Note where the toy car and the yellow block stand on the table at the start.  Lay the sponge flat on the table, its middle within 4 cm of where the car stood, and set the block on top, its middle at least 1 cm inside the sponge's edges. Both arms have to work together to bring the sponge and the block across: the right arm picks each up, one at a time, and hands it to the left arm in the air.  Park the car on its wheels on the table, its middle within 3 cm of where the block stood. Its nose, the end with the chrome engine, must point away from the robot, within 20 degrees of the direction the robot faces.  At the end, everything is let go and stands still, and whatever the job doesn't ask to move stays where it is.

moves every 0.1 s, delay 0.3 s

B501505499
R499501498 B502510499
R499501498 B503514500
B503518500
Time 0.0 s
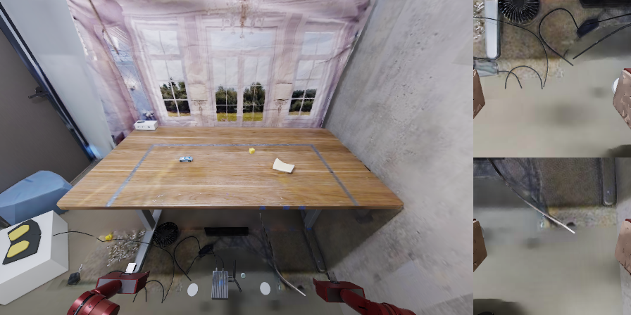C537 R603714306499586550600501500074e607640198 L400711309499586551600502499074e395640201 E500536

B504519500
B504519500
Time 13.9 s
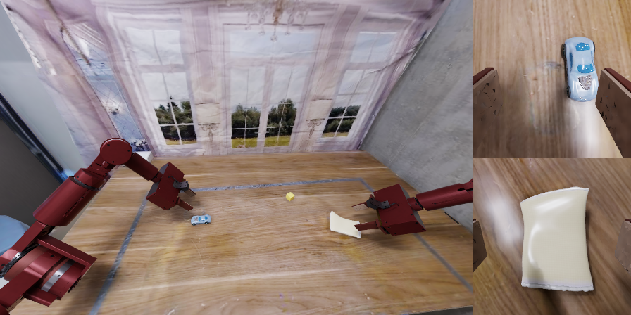C537 R608623327448582524542500591074e670542246 L464624339558581505507501400053e392598280 E500536

L502501497
hold
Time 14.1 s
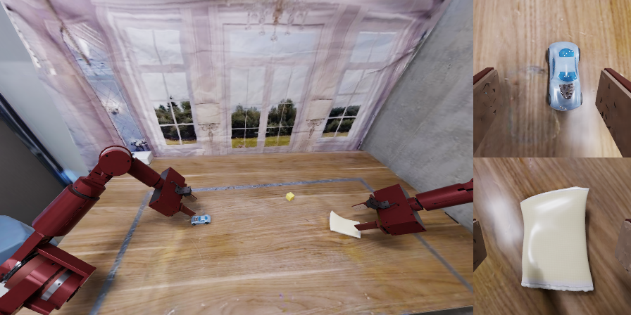C537 R608623327448582524542500591074e670542246 L466625334556582507512500401053e392601277 E500536

hold
hold
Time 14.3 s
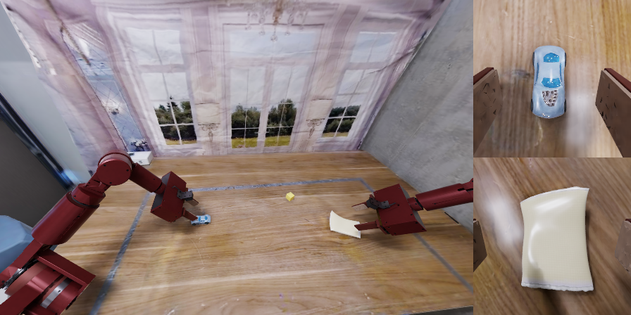C537 R608623327448582524542500591074e670542246 L468626331556583508514500401053e393603276 E500536

L509520502500501501500
L519540503500502501500
L514534500
L503520500
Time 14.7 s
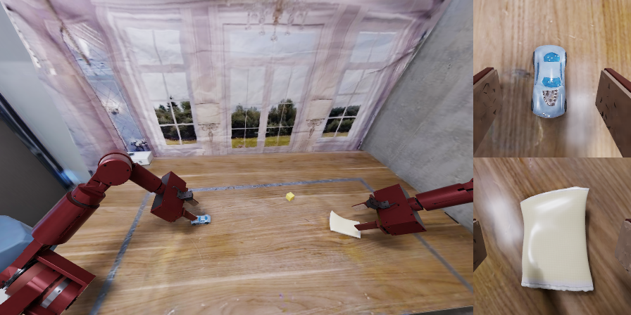C537 R608623327448582524542500591074e670542246 L468627332556583508514500401053e393604276 E500536

L500509500500500500460
L500502500500500500460
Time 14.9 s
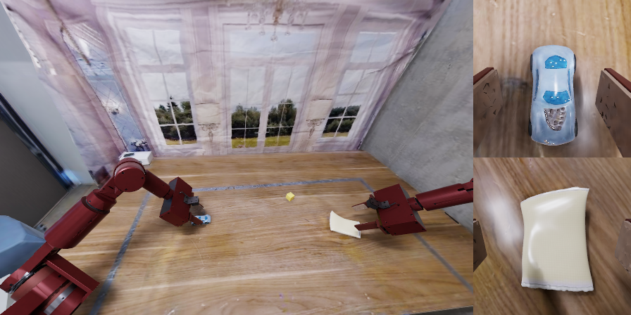C537 R608623327448582524542500591074e670542246 L472636332555583507512500401053e396606274 E500536

L500500500500500500485
L500501500500500500491
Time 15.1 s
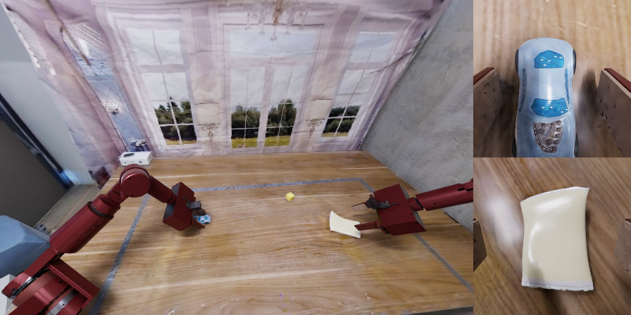C537 R608623327448582524542500591074e670542246 L473639332555583506512500401041e396608273 E500536

L500501500500500500491
L500500500500500500491
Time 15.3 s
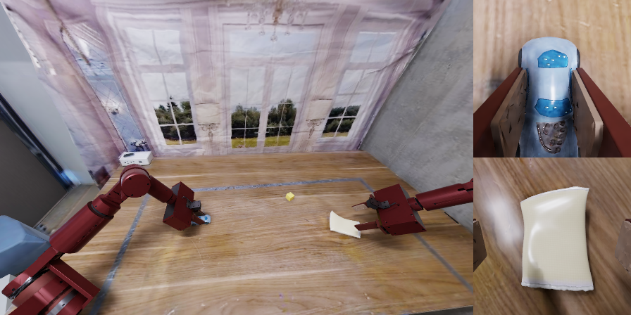C537 R608623327448582524542500591074e670542246 L473639332555583507512500401022e396608273 E500536

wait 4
R509519498500499499500 L503487498
R518538496 L506474496500501500490
R512533496 L521476484500507500490
R504521498 L536481474500512500490
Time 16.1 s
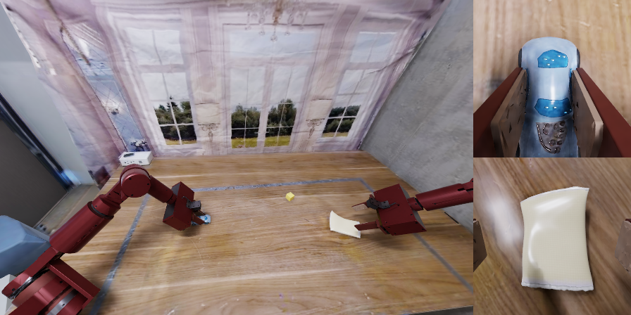C537 R608624327447582524542500591074e670543246 L472639332555584506512499401022e397607273 E500536

R500515500 L541494470500513500490
R500516500 L543503468500514500490
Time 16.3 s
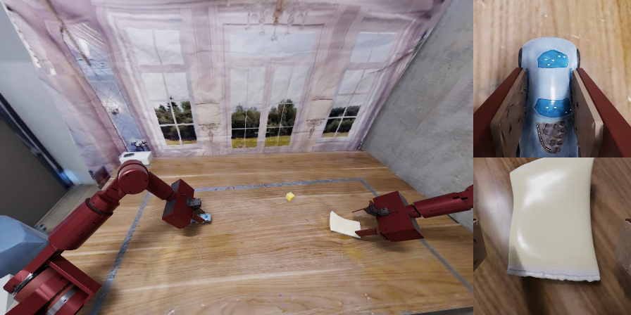C537 R612632326448582523541500591074e671546246 L475634330555584505510500401022e398606275 E500536

R500509500500500500470 L531516476500510500490
R500502499500500500470 L521526485500505499490
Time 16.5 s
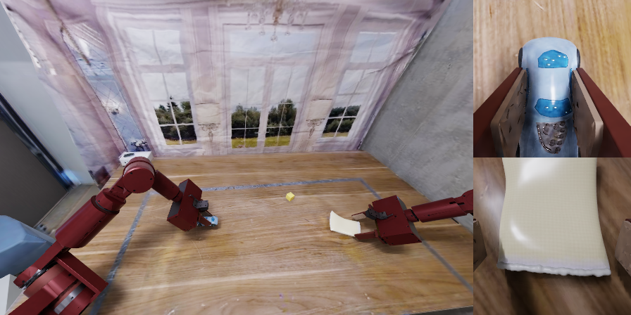C537 R613636326448582524542500591074e671548246 L483631325555583501502500400022e403604276 E500536

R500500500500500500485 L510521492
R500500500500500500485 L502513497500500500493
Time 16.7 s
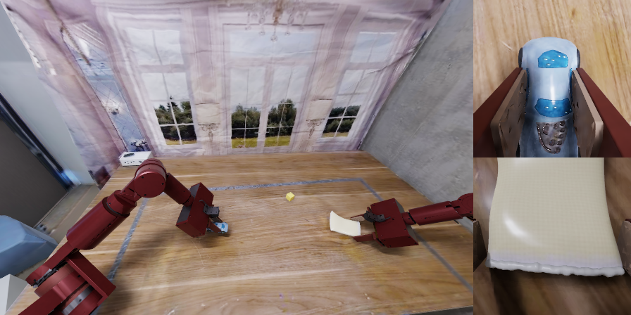C537 R613639325448582524542500591067e671549247 L492631318555583496491501400022e408605276 E500536

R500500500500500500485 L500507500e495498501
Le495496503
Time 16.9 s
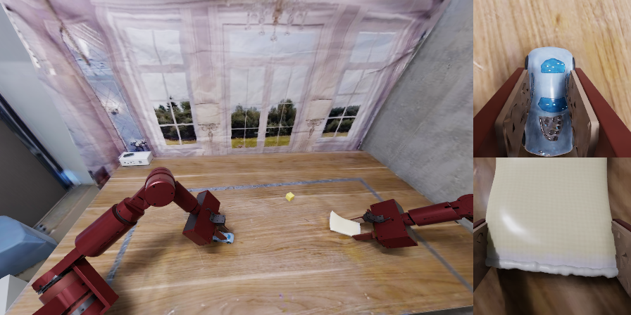C537 R613639325448582524542500591060e671549247 L495636316556583494488501401018e410607274 E500536

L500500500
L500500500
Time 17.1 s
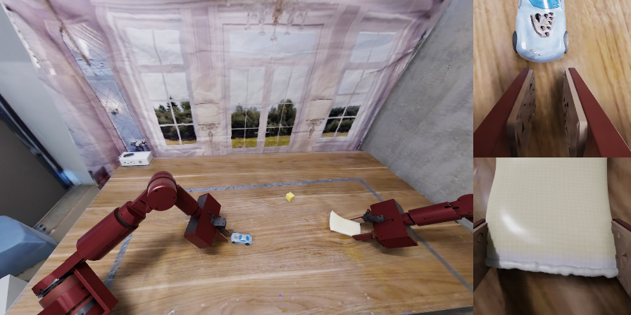C537 R613639325448582524542500591060e671549247 L496639315556583494488500401014e410608273 E500536

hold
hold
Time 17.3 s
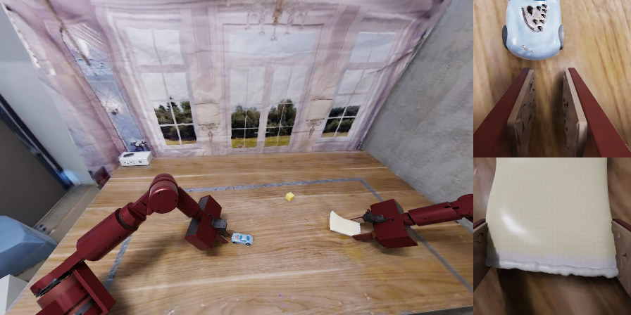C537 R613639325448582524542500591060e671549247 L496640314555583493488500401014e409608273 E500536

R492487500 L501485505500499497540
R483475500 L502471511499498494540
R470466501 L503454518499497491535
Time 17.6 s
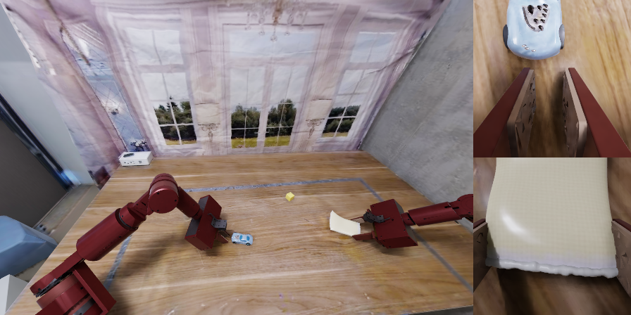C537 R613639325448582524542500591060e671549247 L496640314555583493488500401014e409608274 E500536

R461462500500498500490 L505442522499496489520
R449474500501494500490 L504449519500497491505
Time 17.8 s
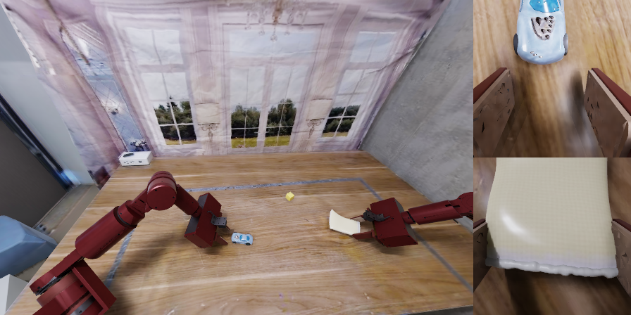C537 R611636326448582524543500590060e671547247 L496636316558581494489500401047e409606275 E500536

R441489499501493500490 L503461514500498493500
R436497498500492500490 L501480508500498496500
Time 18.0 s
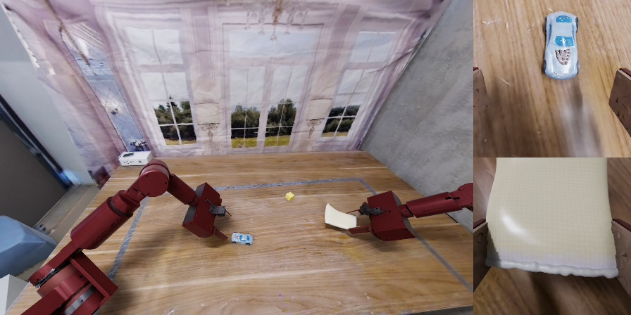C537 R603628326448582524542501591060e669544248 L497625320564577495492500400072e408603277 E500536

R436499499500492500490 L500496502
R435499499500492500490 Le494496502
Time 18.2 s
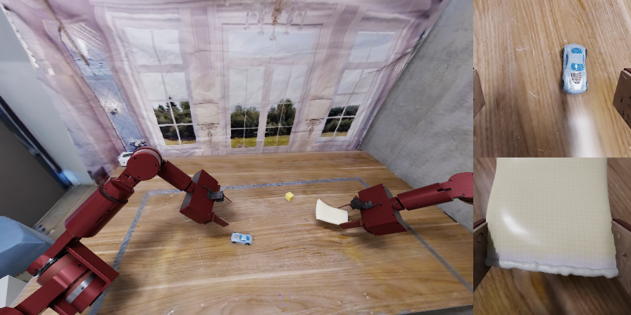C537 R592623326447582522538500592060e666541253 L497615324569573496494500400074e408599280 E500536

R435498498500492500490 Le494495503
R435499497500492497490
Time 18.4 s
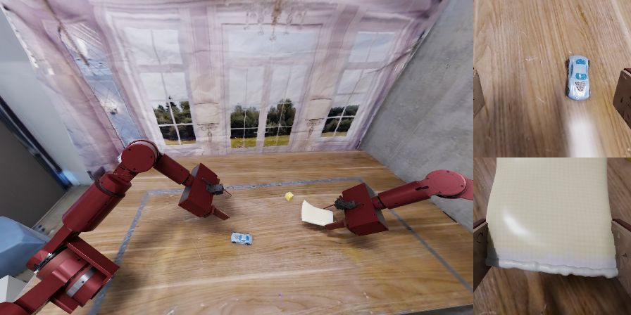C537 R578623326446582519533501594060e660540260 L497611326570571497496501400074e408597281 E500536

R436499498499492495490
R436499498499491494490
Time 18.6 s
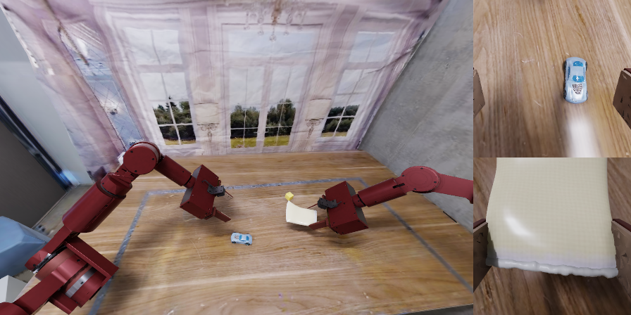C537 R564623325445582515528501596060e653539267 L498612325570571496495500400074e407597281 E500536

R435499498499491494490
R436499498499492494490
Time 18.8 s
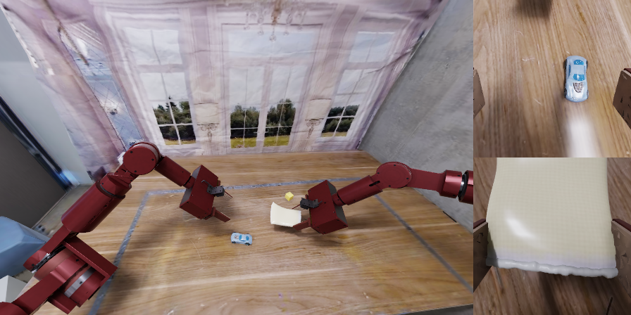C537 R551623325446584512523501597060e643538275 L498612325570571497495500400074e407597281 E500536

R434499497499492494490
R446499497500494495490
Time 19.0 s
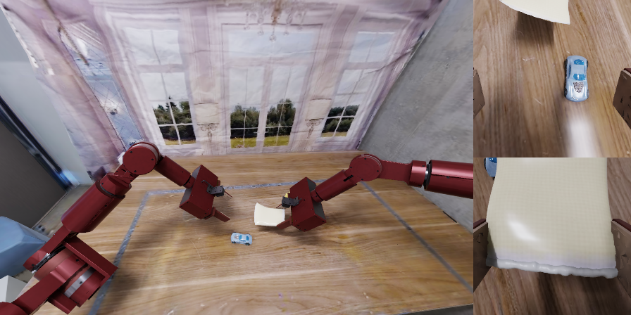C537 R537623325450586508516500599060e630536282 L498612325570571497495500400074e407597281 E500536

R459500497500495496490 Le495495502
R479500498499497498490 Le496495502
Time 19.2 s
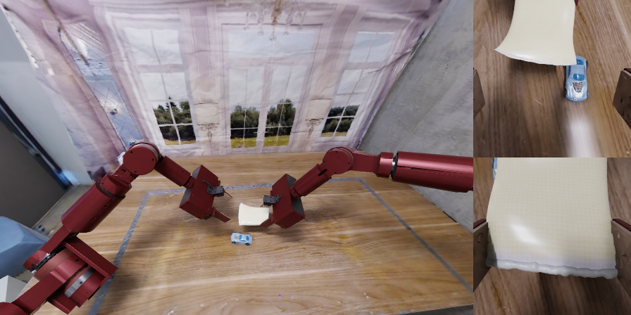C537 R524622325453588505511500599060e616536286 L498612325570571497495500400074e407597281 E500536

R495500499
hold
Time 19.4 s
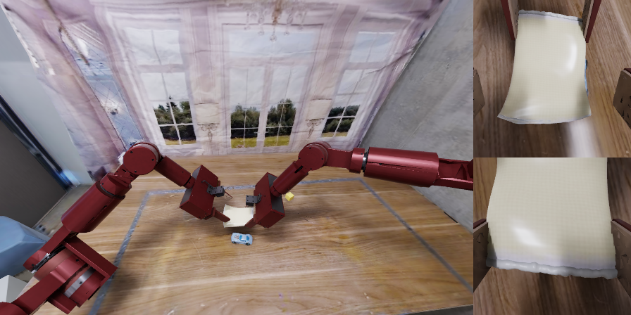C537 R512621325456590503507500600060e605537288 L498612325570571497495500400074e407597281 E500536

hold
hold
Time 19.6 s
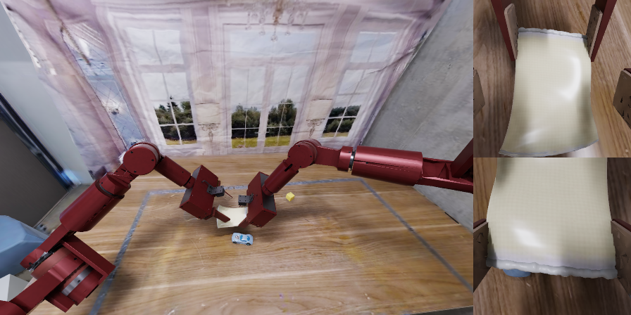C537 R509621324457590502505500600060e600537289 L498612325570571497495500400074e406596281 E500536

L505508498499502500500
L509516496499503500500
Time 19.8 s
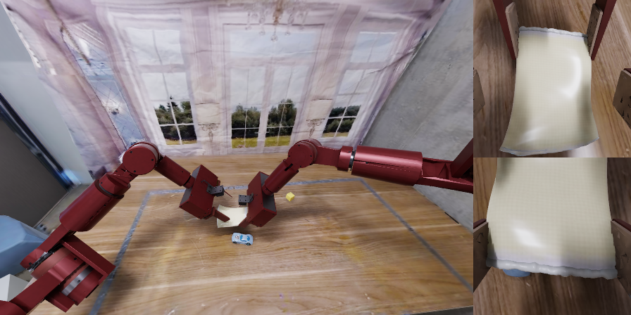C537 R509621324457590502505500600060e600537289 L498612325570571497496500400074e406596281 E500536

L507518497
L504517499
L503515500
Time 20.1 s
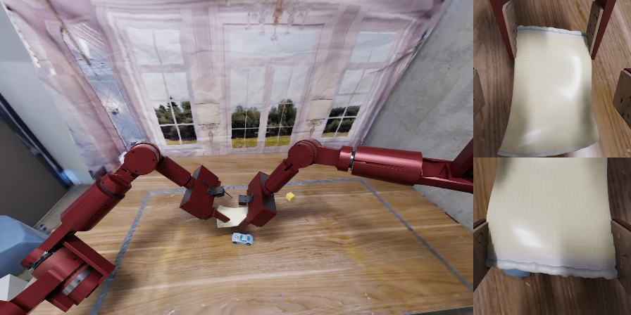C537 R509621324457590502505500600060e600537289 L498614325570571496494500400074e406596281 E500536

L504515499
L502509499500500501470
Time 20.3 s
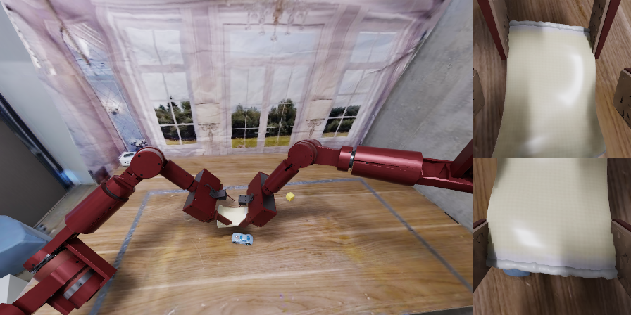C537 R509621324457590502505500600060e600537289 L500617325570571495493500400074e407598281 E500536

L500503500500500501470
L500500501500500500483
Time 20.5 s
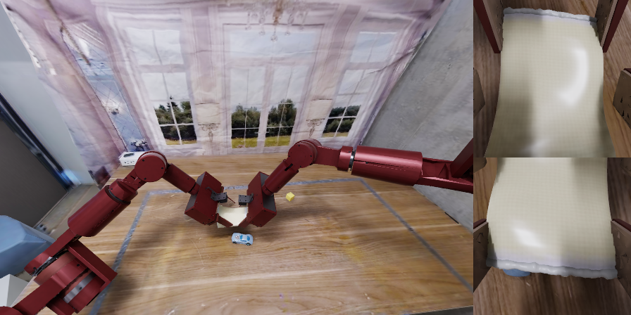C537 R509621324457590502505500600060e600537289 L500620325570571495493500400074e407599280 E500536

L500500500500500500483
L500501500500500500483
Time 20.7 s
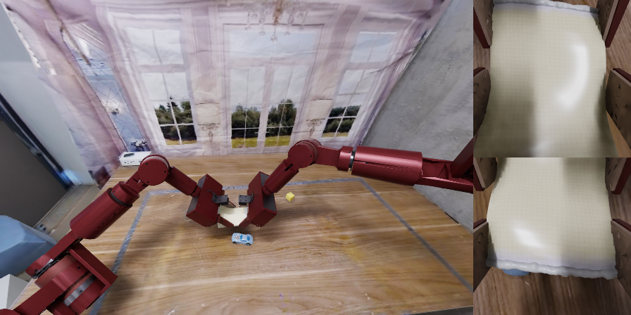C537 R509621324457590502505500600060e600537289 L501622324570571495493500400062e407600279 E500536

hold
hold
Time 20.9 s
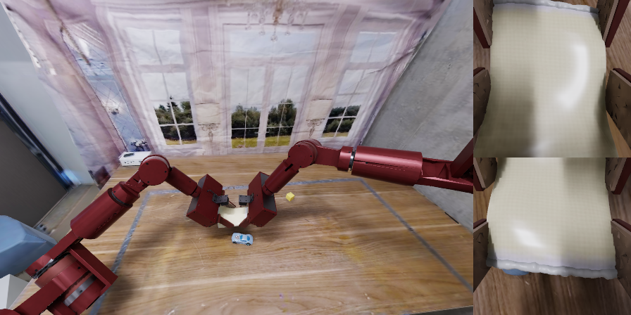C537 R509621324457590502505500600060e600537289 L501622324570571495493500400062e407600279 E500536

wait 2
R500500500501500500514
R500500500500500500514
R500500500500500500505
hold
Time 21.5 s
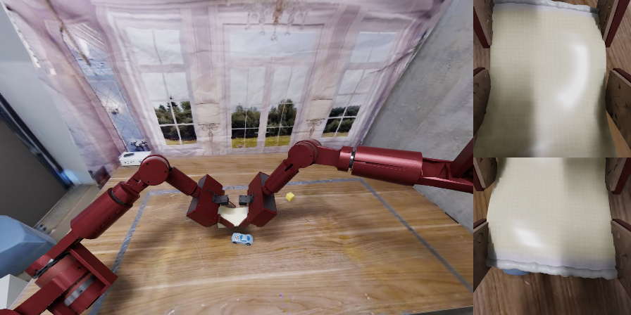C537 R509621324457590502505500600064e601537289 L501622324570571495493500400062e407600279 E500536

hold
hold
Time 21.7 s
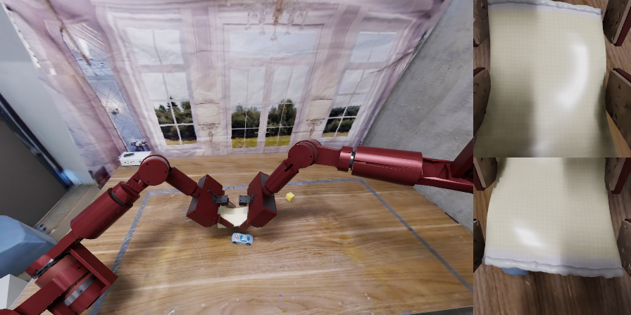C537 R509621324457590502505500600073e601537289 L501622324570571495493500400062e407600279 E500536

R510488499 L495501500
R520476499 L490502501
R535485513501510501500 L470508507500496504490
R547498526502520503500 L449514513500491509490
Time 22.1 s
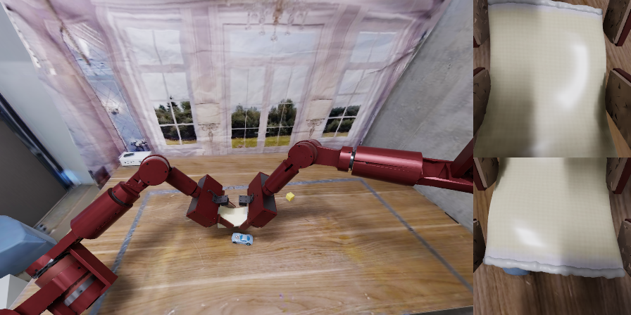C537 R510621324457590502505500600073e602537289 L501622324570571495493500400062e407600279 E500536

R552507533503526504500 L447518514500490510490
R554513536503529504500 L450520513500491509490
